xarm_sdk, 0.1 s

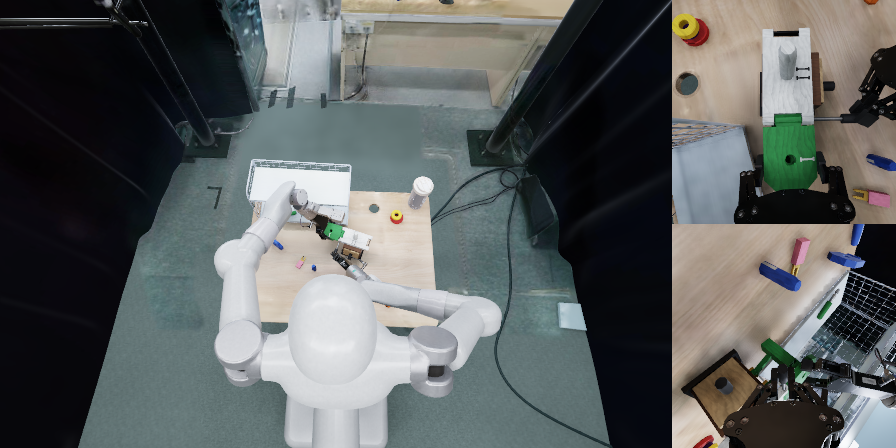R 389 14 106, 64 46 -62, 20 67 71, 11. L 496 46 109, -13 -48 -87, -96 27 -1, 62. Camera -17 -4 1415, 38 2 -92, 3 -100 -1
right.set_servo_cartesian([389.0, 14.4, 105.9, 131.1, 19.7, 142.0])
right.set_gripper_position(134)
left.set_servo_cartesian([496.1, 45.7, 109.5, -179.4, -30.0, -106.2])
left.set_gripper_position(748)

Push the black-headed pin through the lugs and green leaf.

right.set_servo_cartesian([398.3, 10.3, 106.6, 131.1, 20.2, 141.3])
right.set_gripper_position(0)
left.set_servo_cartesian([494.3, 43.3, 109.5, -179.7, -30.2, -106.4])
left.set_gripper_position(252)
